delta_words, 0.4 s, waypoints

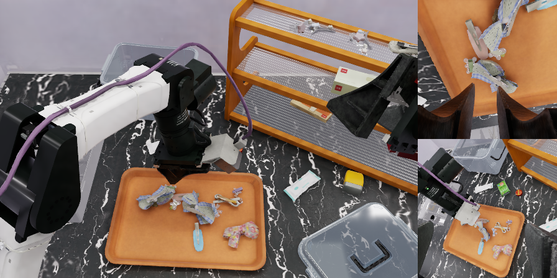R 204 373 375, -42 21 88, 82 49 28, 92. L -64 646 459, 19 98 -10, -24 -6 -97, 21. Camera 734, 0 76 65, 100 0 0

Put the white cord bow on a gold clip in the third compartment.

R right 0 tipaway 0 L right 64 down 1 near 3 cw 2 tipright 8 open 1
